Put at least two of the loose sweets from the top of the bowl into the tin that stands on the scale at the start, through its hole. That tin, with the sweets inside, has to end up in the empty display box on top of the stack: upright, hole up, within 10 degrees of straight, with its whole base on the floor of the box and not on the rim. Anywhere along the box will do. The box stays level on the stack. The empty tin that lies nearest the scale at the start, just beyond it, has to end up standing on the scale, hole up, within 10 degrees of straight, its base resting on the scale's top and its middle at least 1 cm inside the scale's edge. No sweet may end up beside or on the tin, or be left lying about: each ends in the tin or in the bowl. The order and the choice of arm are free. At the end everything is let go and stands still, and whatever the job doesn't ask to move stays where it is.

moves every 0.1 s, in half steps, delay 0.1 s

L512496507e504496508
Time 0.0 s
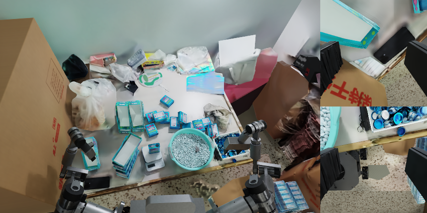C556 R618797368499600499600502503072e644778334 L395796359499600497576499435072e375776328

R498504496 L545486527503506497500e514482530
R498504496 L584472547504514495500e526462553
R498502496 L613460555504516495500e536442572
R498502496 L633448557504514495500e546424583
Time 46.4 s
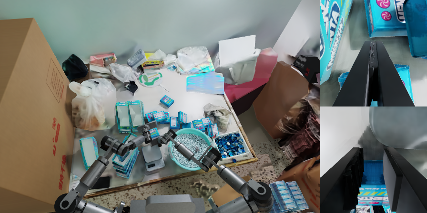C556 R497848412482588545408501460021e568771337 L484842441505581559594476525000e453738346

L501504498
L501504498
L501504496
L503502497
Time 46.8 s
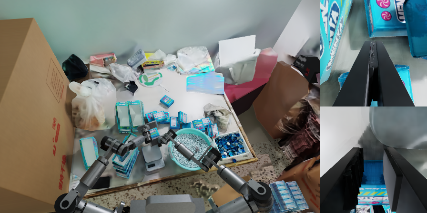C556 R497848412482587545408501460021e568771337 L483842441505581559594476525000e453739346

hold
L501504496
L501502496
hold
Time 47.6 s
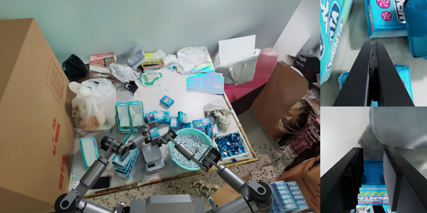C556 R497848412482587545408501461021e568771337 L484842441505581559594476525000e453739346

L503502497
L501502496
hold
hold
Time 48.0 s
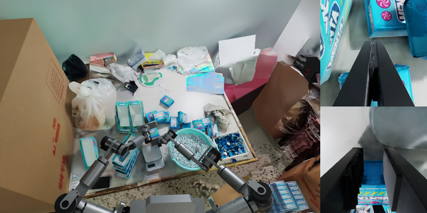C556 R497848412482587545408501460021e568771337 L483842441505581559594476525000e453738346

hold
hold
R500494500 L502492494493500499500
R501490498 L505480491488498498500
R500492500 L508484494493498496500
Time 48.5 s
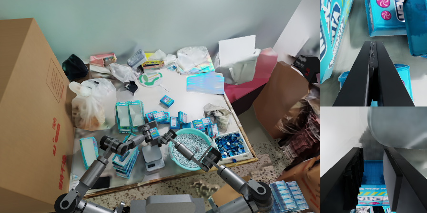C556 R497848412482587545408501460021e569771337 L484841440505582556594477526000e452737347

R501490498 L506484492496498499500
R500486497497500500500 L505480488493498499500
R500486497 L507474488493500499500
R498486499497500500500 L506478490494498498500
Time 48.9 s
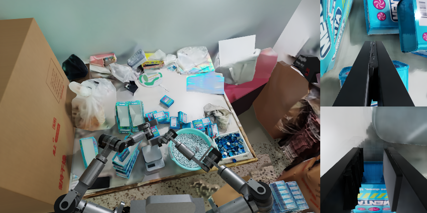C556 R498845411482588544408501461021e570772338 L485836438505585552593478528000e450732349

R500488497496500499500 L506478487493498499500
R500484494 L506478484493498499500
R500484494498500499500 L507476485493498499500
R500486494496500499500e503490513 L507476485493498499500
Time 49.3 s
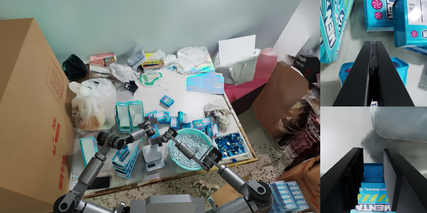C556 R498843410483589541408501460021e570771338 L486831436504588548593479530000e450726350

R498488496e504492511 L506486490
R500488494 L505486488494500500500
R499488489498500499500 L505484481492498501500
R500488487496500499500 L507480480492498501500
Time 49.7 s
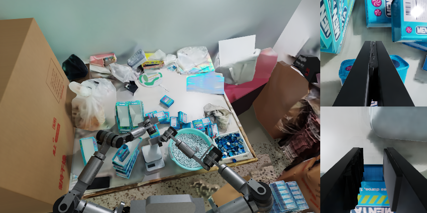C556 R499841408484591539408501461021e570771339 L487827433504590544593481532000e449722350

R500488487496500499500 L505478481492498501500
R499492486496500499500 L505482478492498501500
R499492483 L505486475492498501500
R500492479498500499500 L506486474492498501500
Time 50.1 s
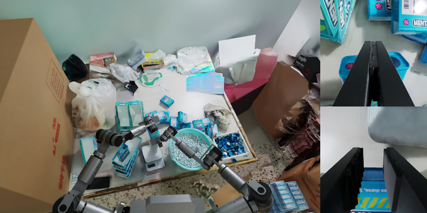C556 R499839405485592537408500461021e570771339 L487823429502592539592483534000e449719350

R500494479497500497500 L506486474490498502500
R497498487 L504492485494500500500e493498502
R497500487497500500500 L506496484494500500500
R498500480496500499500e506498508 L505498473492498504500
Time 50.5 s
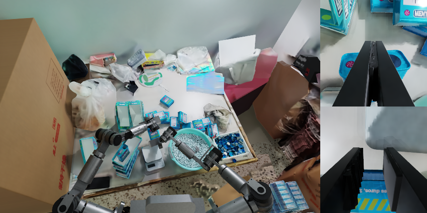C556 R499838401486593535408501461021e571771339 L488821425500594534592487536000e448717350

R499500476e506498508 L504496470492498504500
R501500477497500497500 L506494471490498502500
R501502477494500498500 L506496471490498502500
R499504476 L504498470492498504500
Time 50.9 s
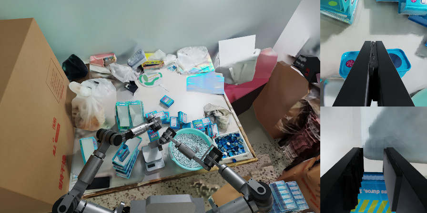C556 R499838396487594532408501461021e572772339 L488820419497596528592492538000e449716350

R499504476496500499500 L504500470492498504500
R499506476 L507500470492498504500
R500506479496500499500 L506500471491498505500
R499508476494500498500 L506502468491498505500
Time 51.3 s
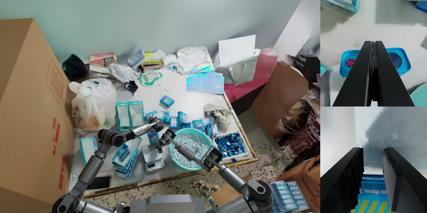C556 R499839391488595529408501460021e572773338 L489819413493597522592497540000e451716349

R499508476 L507504470491498505500
R499506483497500500500 L504502480495498503500
R500510484494500498500 L507506480494498500500
R500512484493500496500 L505508475492498504500
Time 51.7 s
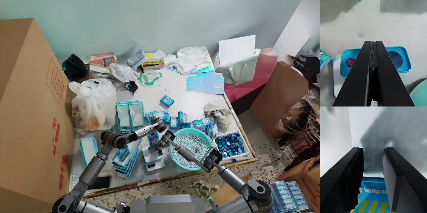C556 R500841388490596526408501461021e571774337 L490820408491598516591502541000e454719347

R501512490494500498500 L505508481492500504500
R501512493494500498500 L506508487
R500508494 L507506482
R500502494 L508498478497500500500
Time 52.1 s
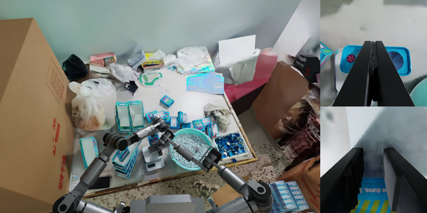C556 R500843387491597522408501461021e570773337 L491820406489598514591504541000e455721346

R502500494 L511496475e497494500
R500500494 L512500473496500499500e496494502
R501502493 L512500473
R502502491 L511502475
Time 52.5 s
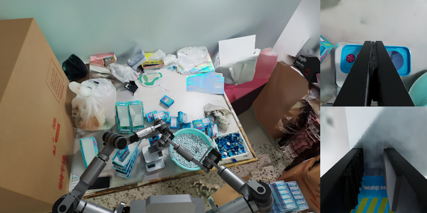C556 R500843386491597522408500461021e570773337 L493819402489599513591505541000e455718347

R502502491 L511502475
R503500490e512504507 L509502476
R505500488e515506507 L508502475498500499500
R506502487 L509502476
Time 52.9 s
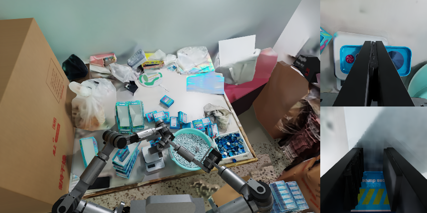C556 R500842384491597523408500461021e572774337 L496819396490599511591504541000e455714346

R507492482 L504490485
R508484481 L500478494e488478505
R515454476509498511524 L496452505501500498540
R521428468517498520524 L494430516501500498540
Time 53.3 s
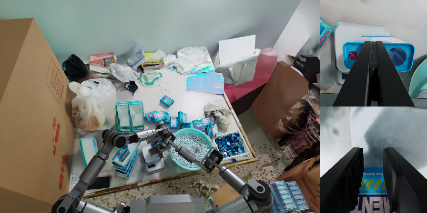C556 R502835381487596526408498460040e576777337 L496816392490599509591505541021e454710346

R529422472510500513505 L493416520500500500534
R534416479 L495408519500500500515
R516450490 L498444512
R501490496 L500484506
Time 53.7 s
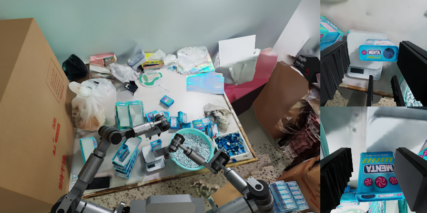C556 R508820377481593531408495461045e584781337 L495799397491599511591504541055e451703346

R498504493
R498502493
R500502497
hold
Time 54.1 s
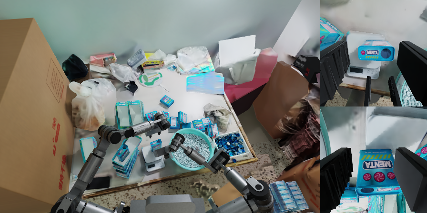C556 R508820377481593531408495460045e584780338 L495799397491599510591504541055e451702346

hold
hold
hold
hold
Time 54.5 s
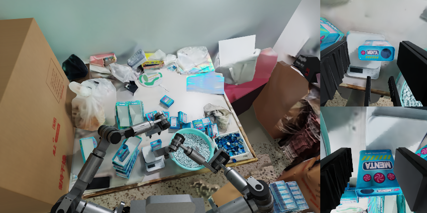C556 R508821377481593531408495460045e584780338 L495799397491599510591504541055e451702346

hold
hold
hold
hold
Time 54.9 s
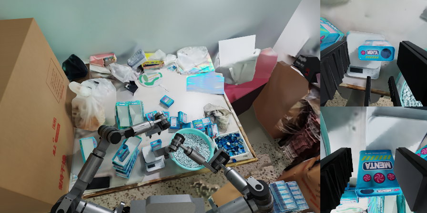C556 R508821377481593531408495460045e584780338 L495799397491599510591504541055e451702346

hold
hold
hold
hold
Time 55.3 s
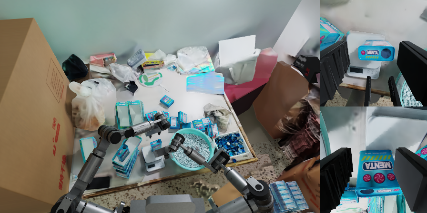C556 R508821376481593531408495460045e584780338 L495799397491599510591504541055e451702346

done
